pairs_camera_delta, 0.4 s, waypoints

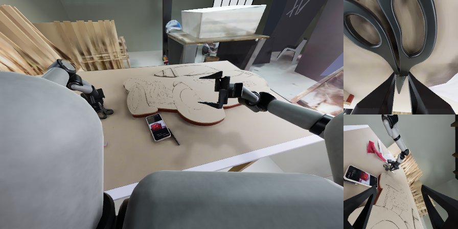R 117 -94 427, -100 -1 0, 1 -98 -20, 89. L -425 -55 646, -12 52 85, -87 36 -35, 23. Base. Camera 442, 1 -69 -72

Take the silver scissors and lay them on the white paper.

R: position x=-1 y=+0 z=+1 rotation rx=-0.1 ry=+0.3 rz=-0.9 grip=+1 | L: position x=+4 y=-1 z=+1 rotation rx=+0.6 ry=+1.0 rz=-0.4 grip=+26 | base forward=+0 left=+0 turn_left=+0.0
